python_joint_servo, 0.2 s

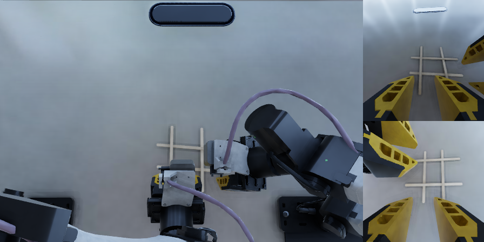R joints 52 58 19 -20 -22 -30, 90 -93 39, 0 61 -79, 100 -3 -2, 37. L joints -102 114 67 -59 -51 -108, 70 1 47, 80 1 -60, 0 -100 -2, 37. Camera -4 -2 699, 28 -1 -96, -1 -100 1
right.servo_j([0.899, 1.007, 0.329, -0.349, -0.389, -0.522])
right.gripper.move(0.037)
left.servo_j([-1.774, 1.982, 1.161, -1.022, -0.886, -1.887])
left.gripper.move(0.037)

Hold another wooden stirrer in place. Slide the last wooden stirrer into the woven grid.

right.servo_j([0.923, 1.004, 0.311, -0.293, -0.355, -0.473])
right.gripper.move(0.038)
left.servo_j([-1.768, 1.965, 1.128, -0.993, -0.796, -1.895])
left.gripper.move(0.038)
